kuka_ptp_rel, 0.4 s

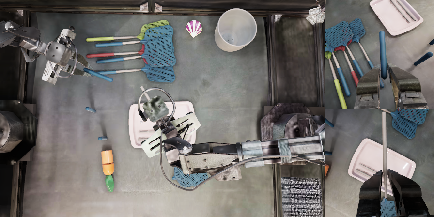R joints 8 10 8 -26 65 77, 29 -35 153, 37 20 -91, 52 -85 3, 7. L joints 61 -4 44 -59 59 119, 181 184 119, -28 -70 -65, -92 38 -2, 11. Camera 0 -9 854, 10 -4 -99, 1 -100 4

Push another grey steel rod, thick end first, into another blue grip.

R: PTP_REL {A1 -2.85, A2 -1.53, A3 1.53, A4 4.04, A5 -6.27, A6 -17.40}
R: GRIP(0.0)
L: PTP_REL {A1 2.85, A2 11.90, A3 -5.07, A4 -5.19, A5 13.28, A6 14.14}
L: GRIP(0.0)
